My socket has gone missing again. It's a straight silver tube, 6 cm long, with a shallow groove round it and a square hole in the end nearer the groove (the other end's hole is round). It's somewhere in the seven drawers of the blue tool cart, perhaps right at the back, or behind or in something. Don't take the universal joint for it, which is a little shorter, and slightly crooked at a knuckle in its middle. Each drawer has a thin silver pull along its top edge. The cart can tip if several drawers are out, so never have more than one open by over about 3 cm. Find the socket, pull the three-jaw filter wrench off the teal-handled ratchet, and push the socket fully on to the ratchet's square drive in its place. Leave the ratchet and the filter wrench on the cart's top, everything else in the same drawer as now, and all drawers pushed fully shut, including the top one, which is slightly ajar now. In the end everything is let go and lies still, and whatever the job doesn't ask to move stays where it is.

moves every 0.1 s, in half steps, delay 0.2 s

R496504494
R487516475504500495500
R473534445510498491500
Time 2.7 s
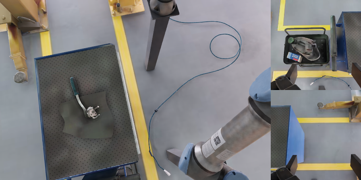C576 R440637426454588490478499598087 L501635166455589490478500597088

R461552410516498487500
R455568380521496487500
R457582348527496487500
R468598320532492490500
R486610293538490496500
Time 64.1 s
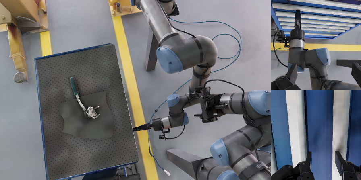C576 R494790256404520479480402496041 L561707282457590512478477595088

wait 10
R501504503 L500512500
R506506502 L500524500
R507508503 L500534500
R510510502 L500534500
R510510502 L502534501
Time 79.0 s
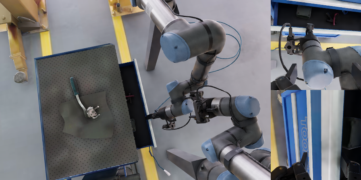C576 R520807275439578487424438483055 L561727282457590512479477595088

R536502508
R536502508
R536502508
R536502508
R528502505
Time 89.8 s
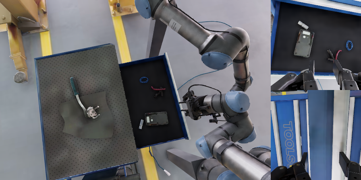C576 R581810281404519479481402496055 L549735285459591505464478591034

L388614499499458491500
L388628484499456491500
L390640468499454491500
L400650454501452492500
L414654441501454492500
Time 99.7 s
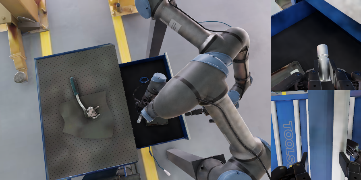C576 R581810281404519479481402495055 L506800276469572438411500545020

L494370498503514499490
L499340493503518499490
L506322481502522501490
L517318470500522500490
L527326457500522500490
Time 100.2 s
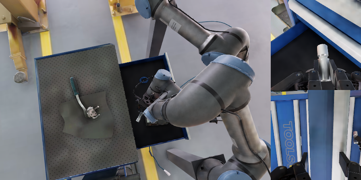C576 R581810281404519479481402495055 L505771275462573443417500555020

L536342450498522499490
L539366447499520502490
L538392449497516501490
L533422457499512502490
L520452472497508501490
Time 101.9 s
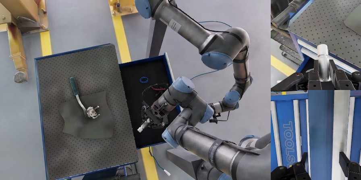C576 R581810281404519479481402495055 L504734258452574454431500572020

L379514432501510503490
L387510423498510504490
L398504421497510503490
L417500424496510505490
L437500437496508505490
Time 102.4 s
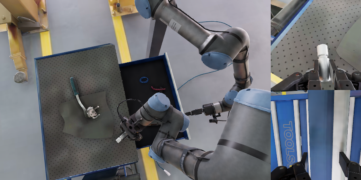C576 R581810281404519479481402495055 L478737243448574458436500577020

L463500459497504503490
L483502482
L495500496
hold
hold
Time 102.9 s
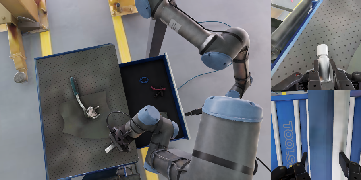C576 R581810281404519479481402495055 L469737234445572458439500579020

hold
R500500500500500500487 L498508499
R498500499500500500486 L498514499
R498500499500500500487 L500518500
L499516502
L499516502
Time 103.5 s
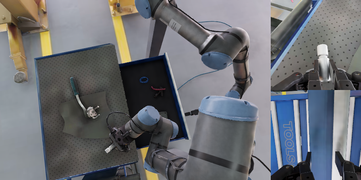C576 R580810281404519479481402496041 L469738234445572458439500579020

R498500499 L497514501
L499512502
L499510502
R498500499 L499510502
L498510499
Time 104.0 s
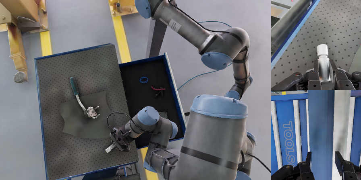C576 R580810281404519479481402495041 L469742234445572458439500579020

L498508499
L500508500
L499506502
L499506502
R501498498 L497506501
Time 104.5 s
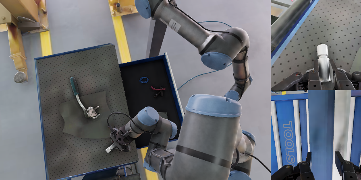C576 R580810281404519479481402495041 L469744234445572458439500579020

R499498497 L499506502
L499506502
L499504502
R500498500 L499504502
R498498499 L497506501
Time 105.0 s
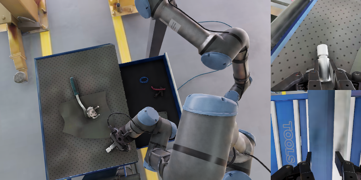C576 R579810281404519479481402495041 L469745234445572458439500579020

R496500498 L499506502
R496500498 L498506499
R496500498 L500504500
hold
hold
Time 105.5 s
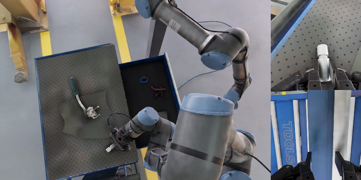C576 R579810281404519479481402495041 L469746234445572458439500579020

hold
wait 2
R496500498 L499500502500500500523
R494500500 L499500502500500500523
R490500498 L500500500500500500523
R490500498 L501500498500500500515
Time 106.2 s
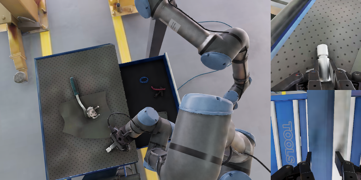C576 R578810280404519479481402496041 L469746234445572458439500579027

R490500498 L502490501
R494500500 L504478502
R496500500 L507468505
L507466503
R496500498 L507466505
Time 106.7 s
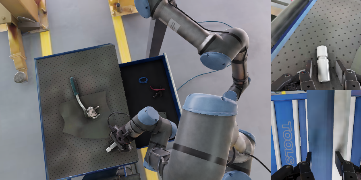C576 R577810280404519479481402496041 L469743235445572458439500579043

R496500498 L506466502
R496500498 L507466505
R496500500 L507470503
R486500498 L504482502
R474500496 L503494499
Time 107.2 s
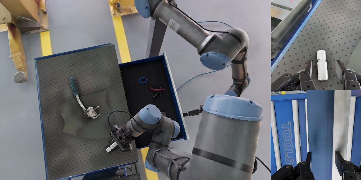C576 R576810280404519479481402496041 L471736236445572458439500579043

R466500493
R466500493
R468500493
R466500493
R466500493
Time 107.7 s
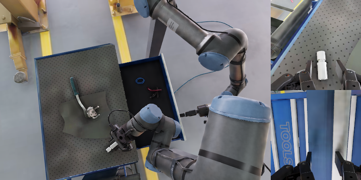C576 R570810279404519479481402496041 L471735236445572458439500579043

R478500495
R478500495
R476500495
R466500493
R466500493
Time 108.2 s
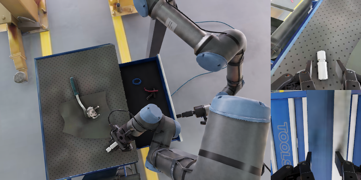C576 R564810277404519479481402496041 L471735236445572458439500579043

R468500493
R468500493
R468500493
R478500495
R478500495
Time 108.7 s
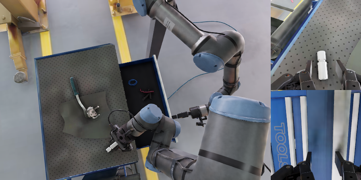C576 R557810276404519479481402496041 L471735236445572458439500579043

R476500495
R466500493
R466500493
R466500493
R466500493
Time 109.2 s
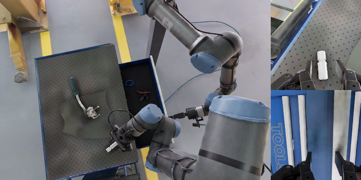C576 R551810274404519479481402495041 L471735236445572458439500579043

R466500493
R478500495
R480500496
R476500495
R466500493
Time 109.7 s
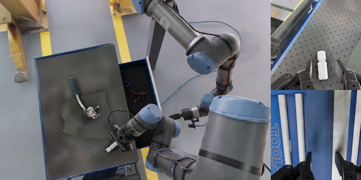C576 R545810273404519479481402495041 L471735236445572458439500579043

R466500493
R468500493
R468500493
R466500493
R478500495
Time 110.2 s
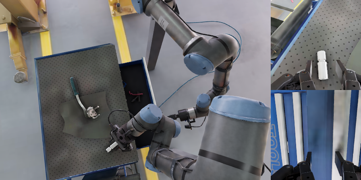C576 R538810272404519479481402495041 L471735236445572458439500579043

R478500495
R476500496
R466500493
R466500493
R468500493
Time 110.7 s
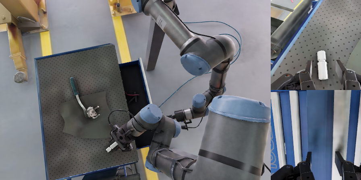C576 R531810270404519479481402495041 L471735236445572458439500579043

R468500493
R466500493
R478500495
R477500497
R476500496
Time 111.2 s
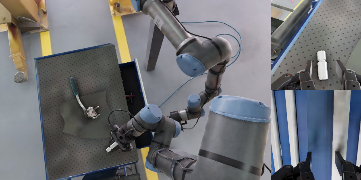C576 R524810269404519479481402495041 L471735236445572458439500579043

R466500493
R466500493
R468500493
R468500493
R466500493
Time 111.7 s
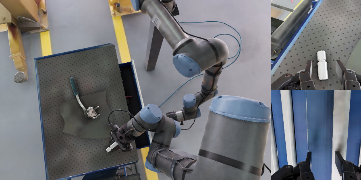C576 R518810267404520479481402495041 L471735236445572458439500579043

R478500495
R478502495
R476502496
R466502494
R465504496
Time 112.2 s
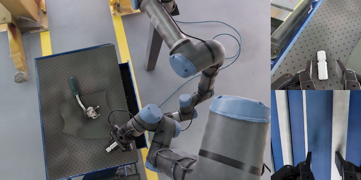C576 R513809266404520479481402496041 L471735236445572458439500579043

R465504496
R465504496
R467504497
R477506499
R478506500
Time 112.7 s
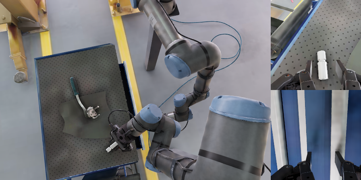C576 R505809264404520479481402496041 L471735236445572458439500579043

R478506500
R477504499
R478504500
R480504501
R481506499
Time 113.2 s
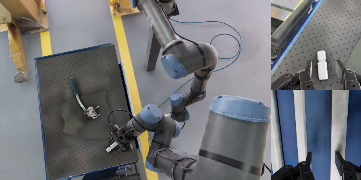C576 R501809263404520479481402496041 L471735236445572458439500579043

R483506499
R485506500
R486504498
R487504499
R488504502
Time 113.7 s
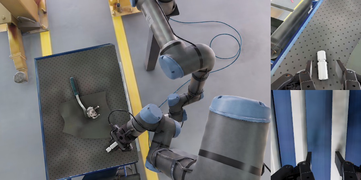C576 R497809262404520479481402496041 L471735236445572458439500579043

R491504501
R491504501
R491504501
R491504501
R493504501
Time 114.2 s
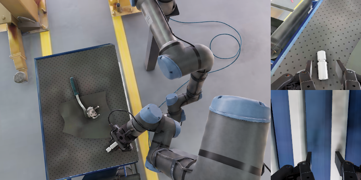C576 R495809262404520479481402496041 L471735236445572458439500579043

R493504501
R493504501
R493504501
R493504501
R495506502
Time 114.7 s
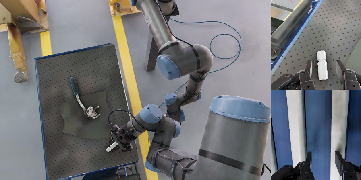C576 R494809262404520479481402496041 L471735236445572458439500579043

R495506502
R495506502
R496504500
R496504500
R496504500
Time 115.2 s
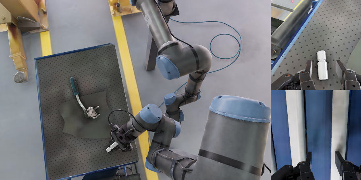C576 R493810262404520479481402496041 L471735236445572458439500579043

R496504500
R496504500
R500500500
R500500500
R500500504
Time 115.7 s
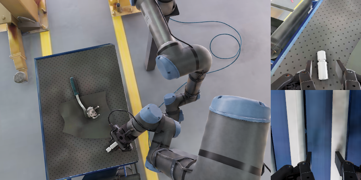C576 R493810261404520479481402495041 L471735236445572458439500579043

R508500506
R519500506
R520500504
R513500501
hold
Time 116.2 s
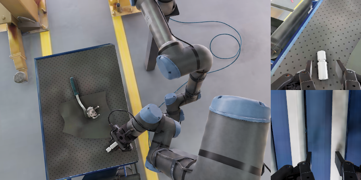C576 R495809263404519479481402495041 L471735236445572458439500579043

hold
R506498500500500500481
R510496502500500500481
R513494501500500500482
R510496502
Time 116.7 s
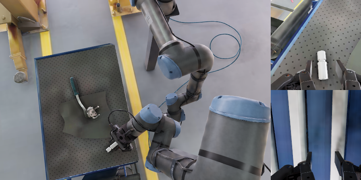C576 R496809263404519479481402495024 L471735236445572458439500579043

R508496501
R507496503
R507496503
R507498503
R506498500
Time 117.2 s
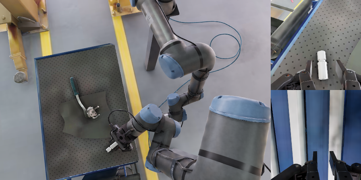C576 R498808263404519479481402495022 L471735236445572458439500579043

R506498500
R506496500
R506498500
R506498502
R506498502
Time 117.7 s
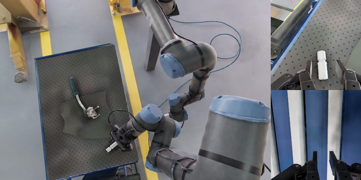C576 R499807263404519479481402495022 L471735236445572458439500579043

R506498502
R506498502
R506498502
R506496502
R506498502
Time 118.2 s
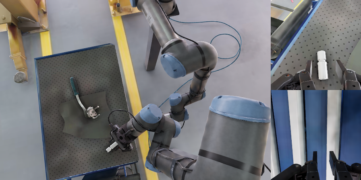C576 R500807264404519479481402495022 L471735236445572458439500579043

hold
hold
hold
hold
R500494500501500498500
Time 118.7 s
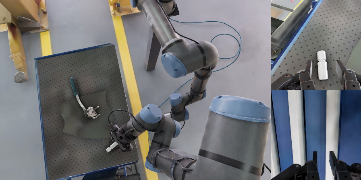C576 R501806264404519479481402495022 L471735236445572458439500579043

R498474504502502494500
R496444509505504489500
R492414520509506484500
R490390530511508479500
R489374543514508476500
R488362556514506471500
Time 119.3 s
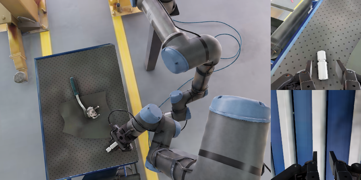C576 R500793267406529483472404491022 L471735236445572458439500579043

R485358572516502467500
R486358585513498462500
R488364597513492462500
R491376606512488462500
R492388609511484463500
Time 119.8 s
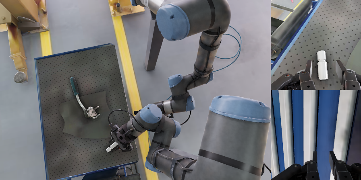C576 R498762284417554489448416481022 L471735236445572458439500579043

R493404612508484464500
R495420606506482470500
R498436599503482473500
R501452582503482477500
R500466563501486483500
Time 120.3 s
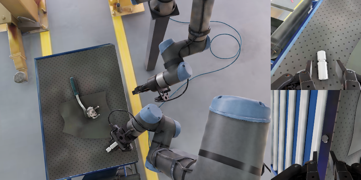C576 R496741308435574483432434468022 L471735236445572458439500579043

R499482539500490489500
R499492517
R498498504
hold
hold
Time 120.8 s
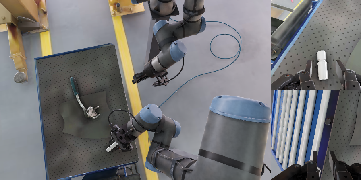C576 R497736316443579479429440463022 L471735236445572458439500579043

hold
R496502498503500499500
R488506488511500494500
R473510476521500485500
R454510464532498474500
R437504459534496464500
R419492456533492457500
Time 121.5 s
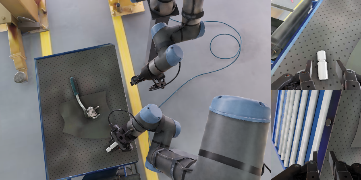C576 R493737313450586488425450457022 L471735236445572458439500579043

R403478458528492453500
R391460461521490450500
R384446467512490449500
R384438478503490451500
R395440487498492458500
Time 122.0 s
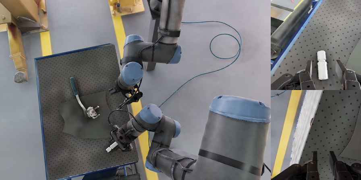C576 R471731304484599504417489445022 L471735236445572458439500579043

R415448495493494469500
R444466499495496481500
R474484500497498492500
R494498500
hold
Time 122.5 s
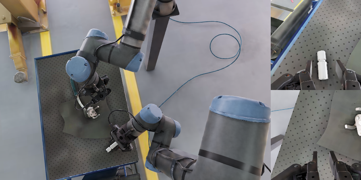C576 R454721302507600501419506441022 L471735236445572458439500579043

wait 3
R498502495
R487500484503498497500
R474500468505496493500
R459500453506496490500
R449504444507496488500
R438506440509496484500
